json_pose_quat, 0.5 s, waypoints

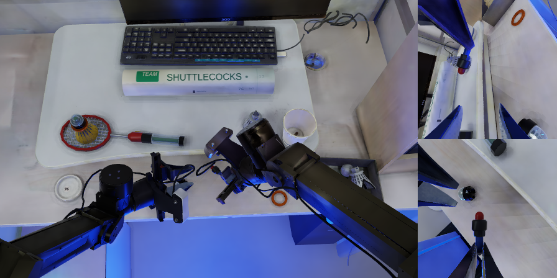R 298 -43 121, 23 47 -85, 73 -66 -18, 7. L 311 43 97, 42 -84 -34, -59 3 -81, 41. Camera 14 5 909, 43 -2 -90, -5 -100 -1
{"right": {"position": [0.298, -0.043, 0.121], "rotation": [0.183, -0.890, -0.366, -0.202], "gripper": 0.007}, "left": {"position": [0.311, 0.043, 0.097], "rotation": [0.020, 0.393, -0.717, 0.575], "gripper": 0.041}}

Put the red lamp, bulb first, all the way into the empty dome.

{"right": {"gripper": 0.000}, "left": {"position": [0.292, 0.082, 0.060], "rotation": [0.148, 0.738, -0.446, 0.484], "gripper": 0.052}}
